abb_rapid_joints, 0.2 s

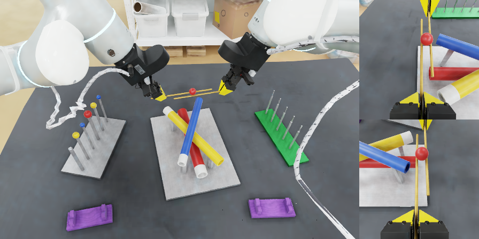R joints 18 -55 -4 77 -14 30 -74, 725 -113 95, -10 46 -88, 98 19 -1, 3. L joints 8 -53 -12 78 37 38 56, 705 71 97, 8 -46 -88, -98 -19 1, 4. Camera 183 23 592, 66 -1 -75, -2 -100 -1
T_ROB_R: MoveAbsJ [18.2,-54.6,-4.1,77.5,-13.8,30.0,-73.7], vmax, fine, tool0;
T_ROB_R: g_MoveTo 3.4;
T_ROB_L: MoveAbsJ [7.9,-52.8,-12.3,78.3,37.1,38.0,56.1], vmax, fine, tool0;
T_ROB_L: g_MoveTo 3.6;

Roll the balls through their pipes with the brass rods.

T_ROB_R: MoveAbsJ [18.7,-51.4,-3.6,77.2,-13.5,27.1,-73.9], vmax, fine, tool0;
T_ROB_R: g_MoveTo 0.0;
T_ROB_L: MoveAbsJ [4.9,-52.7,-12.9,77.0,36.7,36.2,54.1], vmax, fine, tool0;
T_ROB_L: g_MoveTo 0.0;
